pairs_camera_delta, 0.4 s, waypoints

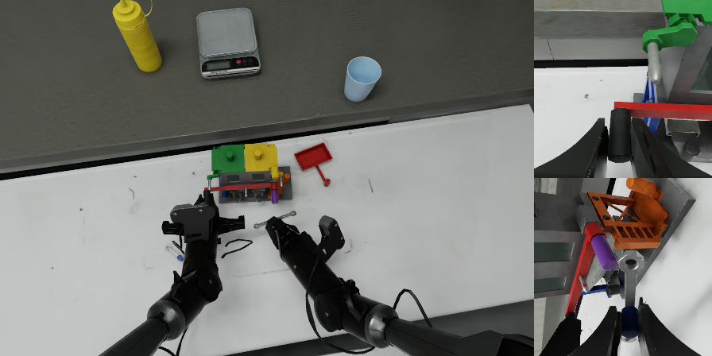R 17 98 717, -45 -49 75, 38 65 66, 10. L -128 50 735, -6 -62 78, 100 -7 3, 13. Camera 794, 0 -38 -92

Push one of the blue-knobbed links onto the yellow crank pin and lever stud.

R: position x=-15 y=-30 z=-21 rotation rx=+21.1 ry=+5.3 rz=-0.8 grip=-10 | L: position x=+0 y=+0 z=+0 grip=-13
